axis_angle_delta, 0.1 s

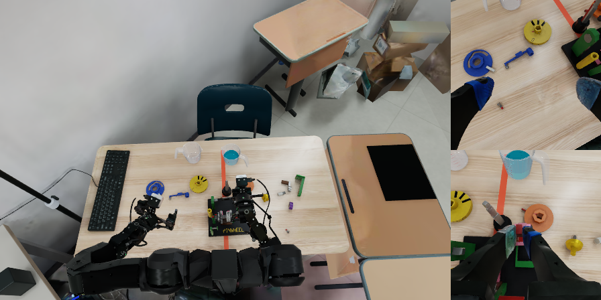R 348 -69 166, 76 4 -65, 6 -100 1, 6. L 265 233 200, 67 -32 -67, -44 -90 0, 91. Camera -87 -10 1242, 50 0 -87, -3 -100 -2

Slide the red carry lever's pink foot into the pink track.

right position: -1.7 2.9 -0.4; rotation: 0.14 -0.17 0.98 3.1; gripper: 0.0
left position: 0.0 0.0 0.0; gripper: 9.2
